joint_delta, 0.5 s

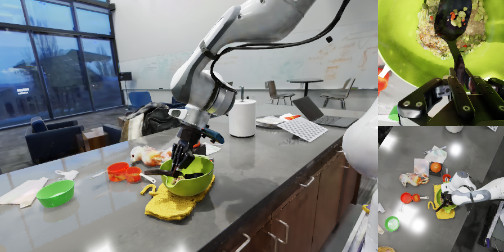R joints -36 3 45 -138 41 145 -98, 514 149 99, 12 44 -89, -96 29 1, 19. Camera 27 482 412, 74 -62 -26, -65 -75 -7

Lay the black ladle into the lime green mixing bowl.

R495495504503501496503481
